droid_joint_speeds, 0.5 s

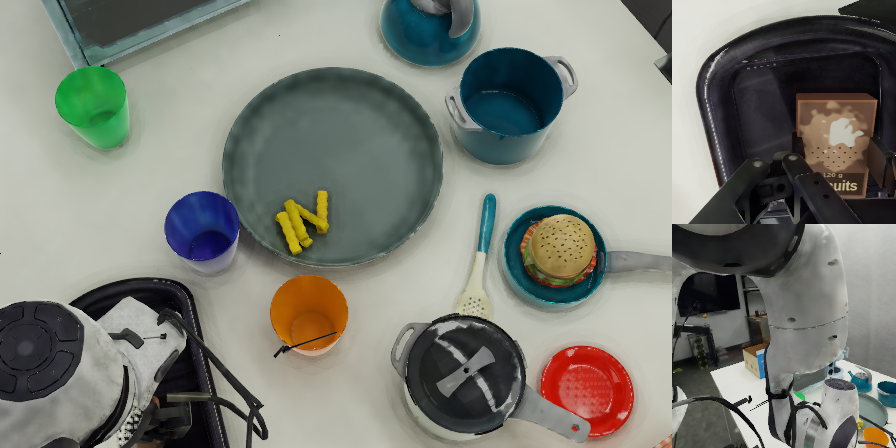R joints -32 20 15 -152 -36 170 -49, 383 -66 34, -2 0 -100, -92 39 2, 48. Camera 485 -282 918, 20 32 -93, 85 -53 0

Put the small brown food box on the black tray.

[-0.02, 0.00, 0.02, 0.00, 0.01, -0.01, -0.01, 0.45]
